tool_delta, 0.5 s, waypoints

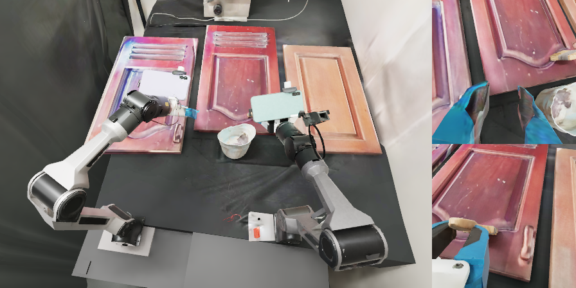R 166 726 534, -11 56 82, 99 -2 14, 25. L -91 715 532, 33 76 55, 94 -20 -29, 29. Camera 883, -1 88 48, 100 1 0

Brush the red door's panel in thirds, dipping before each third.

R504499493501499501475 L500500500500500500501
